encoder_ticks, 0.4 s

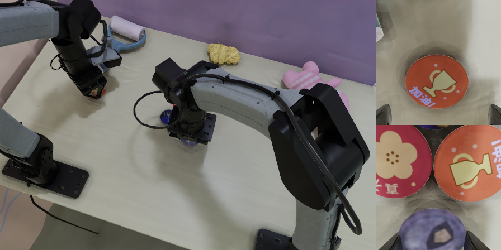R joints 59 114 80 -56 0 55, 189 2 30, 0 1 -100, 7 -100 -1, 43. L joints -2 88 52 -53 0 31, 244 302 41, 1 0 -100, -54 -84 -1, 68. Camera -101 -67 711, 42 11 -90, 30 -95 2
2715,3344,2962,1409,2047,2671,43,2026,3044,2634,1440,2048,2399,68

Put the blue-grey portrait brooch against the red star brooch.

2710,3364,2964,1427,2044,2676,39,2026,3073,2607,1499,2048,2402,68
